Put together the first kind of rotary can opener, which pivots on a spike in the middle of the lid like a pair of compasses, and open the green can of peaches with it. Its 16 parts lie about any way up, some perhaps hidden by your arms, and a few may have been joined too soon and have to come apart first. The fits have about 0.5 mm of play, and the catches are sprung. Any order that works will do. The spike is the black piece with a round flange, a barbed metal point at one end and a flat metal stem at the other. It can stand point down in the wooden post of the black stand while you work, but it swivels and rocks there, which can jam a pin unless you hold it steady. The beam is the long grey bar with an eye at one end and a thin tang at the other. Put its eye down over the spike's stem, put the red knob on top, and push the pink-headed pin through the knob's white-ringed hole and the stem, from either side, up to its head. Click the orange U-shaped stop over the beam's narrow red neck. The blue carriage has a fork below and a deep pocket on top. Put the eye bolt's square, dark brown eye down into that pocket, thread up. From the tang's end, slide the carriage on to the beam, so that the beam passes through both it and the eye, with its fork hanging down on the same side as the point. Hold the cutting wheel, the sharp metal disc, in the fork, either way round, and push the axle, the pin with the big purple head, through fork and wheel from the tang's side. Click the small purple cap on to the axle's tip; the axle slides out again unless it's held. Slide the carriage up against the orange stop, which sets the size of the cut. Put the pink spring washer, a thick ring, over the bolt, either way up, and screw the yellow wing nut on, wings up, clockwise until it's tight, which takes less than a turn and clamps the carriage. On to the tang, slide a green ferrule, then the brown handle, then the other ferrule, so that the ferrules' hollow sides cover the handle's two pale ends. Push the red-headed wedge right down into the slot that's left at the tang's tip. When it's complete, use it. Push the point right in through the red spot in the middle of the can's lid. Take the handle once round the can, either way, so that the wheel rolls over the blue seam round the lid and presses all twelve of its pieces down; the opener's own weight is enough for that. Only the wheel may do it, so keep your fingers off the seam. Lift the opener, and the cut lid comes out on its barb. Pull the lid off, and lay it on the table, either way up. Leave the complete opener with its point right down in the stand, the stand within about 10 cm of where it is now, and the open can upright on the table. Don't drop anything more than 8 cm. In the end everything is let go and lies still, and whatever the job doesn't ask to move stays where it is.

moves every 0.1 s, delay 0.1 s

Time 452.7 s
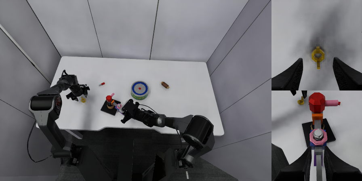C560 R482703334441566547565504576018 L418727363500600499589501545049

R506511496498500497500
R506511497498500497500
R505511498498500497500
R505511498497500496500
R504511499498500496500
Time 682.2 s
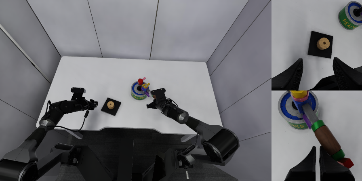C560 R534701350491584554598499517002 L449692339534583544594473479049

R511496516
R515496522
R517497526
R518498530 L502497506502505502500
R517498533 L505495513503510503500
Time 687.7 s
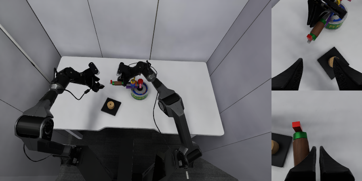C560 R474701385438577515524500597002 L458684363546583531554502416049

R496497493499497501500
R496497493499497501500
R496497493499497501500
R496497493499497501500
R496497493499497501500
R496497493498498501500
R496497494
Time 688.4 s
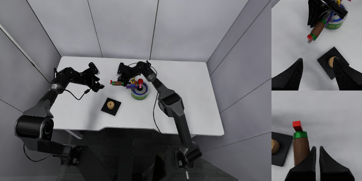C560 R474701384438577515523500597002 L458684363546583531554502416049

R496497494
R496497495
R496497495
R496497495
R496497495
R496497495
R496497496
R496497496
R496497496
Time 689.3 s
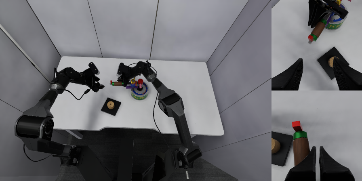C560 R474701383438577513522501598002 L458684363546583531554502416049

R496497496
R496497496
R496497496
R496497497
R496497496
R496497497
R497497497
R497497498
R497497498
R497497498
R497497498
R497492505
R497487512
R510482518500504500500
R524482520500509499500
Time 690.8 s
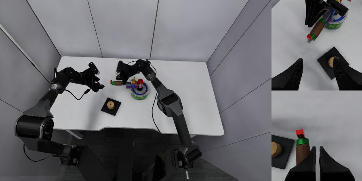C560 R472696385436576513520501598002 L458684363546583531554502416049

R546479526500516498500
R562471532500522498500
R574470532500525498500 L507495511501503501460
R578472530500526498500 L514491521501507501460
R581478523500526497500 L526494536501513502471
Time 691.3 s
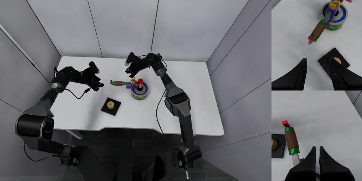C560 R491685393441577524541503591002 L459683365547583531553502415025

R582482517500526497500 L536501544500517503490
R584487510499527497500 L544519546499520504500
R585489505499527497500 L548533543499522505500
R586493497499527497500 L547545532498521506500
R586497492499527497500 L543551524498519506500
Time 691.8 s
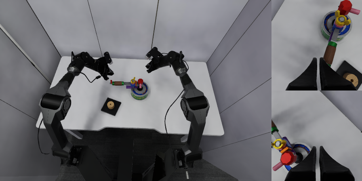C560 R520678397454580538567504574002 L472686382551584521534503406001

R584503485499527497500 L533545512498515505500
R582507480499527496500 L525537505498512504500
R573513476499525496500 L514520500499507503500
R565516475499523496500 L507508499501504502500
R549517480500517497500 L503500499
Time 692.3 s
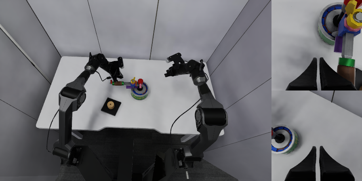C560 R554679387474583549590503542002 L485705387549587508515501401001

R538517485500514498500 L501498500
R523511493501508498500 L501498499
R514506498501505498500 L501498499
R509502502501503498500 L501498499
R508502502501502498500 L501498499
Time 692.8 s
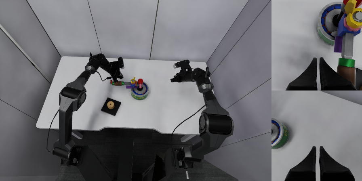C560 R564683382481584550595503530002 L485705387549587508514501401001

R507502502 L501498499
R507502502 L501498499
R507502502 L502498499
R507502502 L502498499
R507501502 L501498499
R507501502 L501498499
R506502502 L500498500
R505502502 L500498499
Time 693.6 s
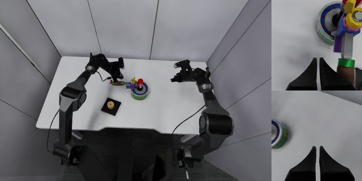C560 R565683382482584551596503529002 L485706387549587508513502401001

R505501502 L500498499
R505501501 L500498499
R505502501 L500498499
R505502501 L500498499
R505502501 L500498499
R505502501 L500498499
R505501501
R504501501
R502501501 L501498499
hold
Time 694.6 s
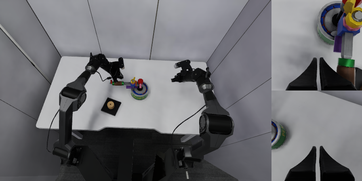C560 R565683382483584551596502529002 L485705387548587508513502401001

hold
hold
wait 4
L500500494
L501500488
L500500485
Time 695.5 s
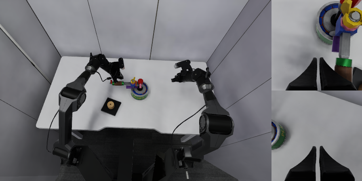C560 R566684383483584551596501528002 L485705385548587507513501401001

L500500486
L499500486501501498500
L499499486501502497500
L498499482501504496500
L497500479501505496500
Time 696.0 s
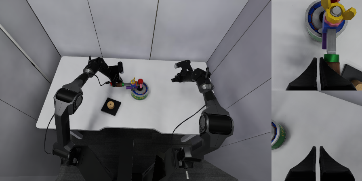C560 R566684383484584551596501528002 L484705379548587506511501401001

L497500474501505496500
L498500470501505495500
L502500468501504495500
L506500468501503495500
L511500469501501496500
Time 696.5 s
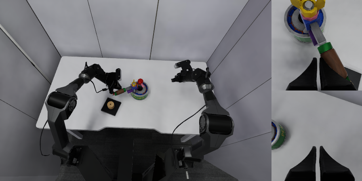C560 R566684383484584551596501528002 L483705364553585501502501400001

L516499469501500497500
L521499471
L524499473
L527500475
L529500477
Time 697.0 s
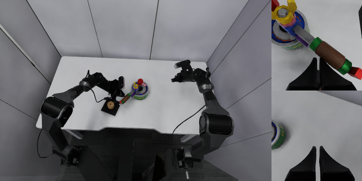C560 R566684383484584551596501528002 L489705351555584502499503400001

L531500480499498498500
L533499483499497498500
L535499486499497498500
L536499488499497499500
L537500492
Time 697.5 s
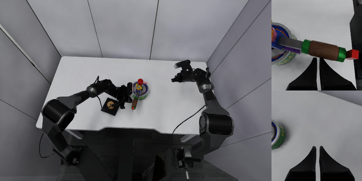C560 R566684383484584551596501528002 L502704341556583501499502400001

L538501497
L538503501
L538504503
L539504505
L539504507
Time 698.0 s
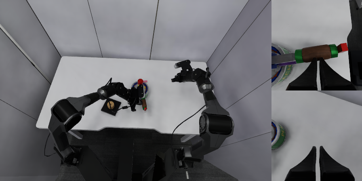C560 R566684383484584551596501528002 L517703338556583501499502400001

L538504509
L536504510499498499500
L524505507
L519505506
L518505506
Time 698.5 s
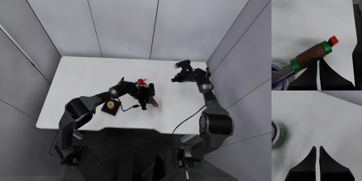C560 R566684383484584551596501528002 L531703341557582503501503400001

L514505505
L513506505
L512505506
L513505506
L509506504
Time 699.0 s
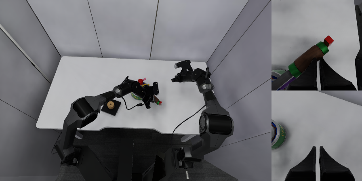C560 R566684383484584551596501528002 L536703343557582503501502400001

L508506504
L508506505
L509505506
L509505506
L508505505
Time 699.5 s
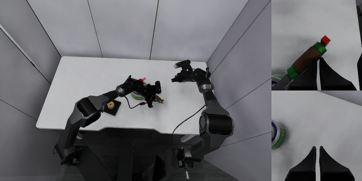C560 R566684383484584551596501528002 L539703344557582502501502400001

L506506503
L503506502
L502506502
L502506502
L502506502
L501506502
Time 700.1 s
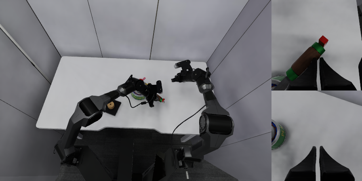C560 R566684383484584551596501528002 L541703345557582502501502400001

L501505502
L501506501
L501506501
L501505502
L502505501
L502505501
L501505501
L501505502
L501505502
L501505502
L501505502
L502505502
L501505501
L501504501
L500502501
L500502501
